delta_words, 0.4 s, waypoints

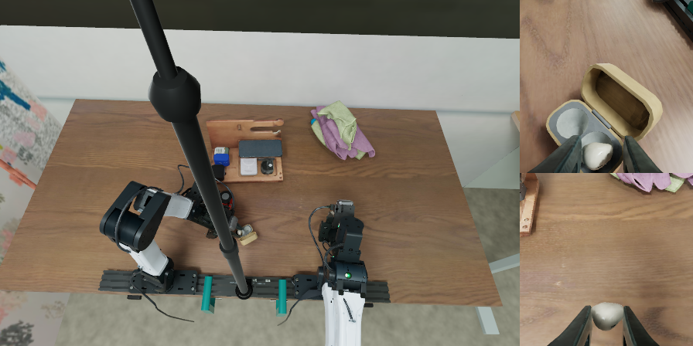R 237 852 335, 7 55 83, 100 0 -9, 18. L -60 958 321, 83 51 -22, -26 1 -97, 26. Camera 1001, 1 87 49, 100 -1 0

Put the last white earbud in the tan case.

R left 40 down 10 away 10 ccw 16 tipright 1 close 4 L right 5 up 25 away 10 tipaway 0 close 1
